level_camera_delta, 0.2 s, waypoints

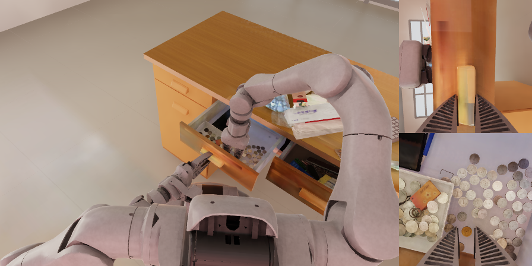R 157 899 672, 0 100 4, 90 2 -43, 27. L 60 871 648, 64 14 76, -10 99 -10, 30. Camera 917, 2 74 67, 100 -3 0

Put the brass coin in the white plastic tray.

R500504499500500500501 L500500500500500500494
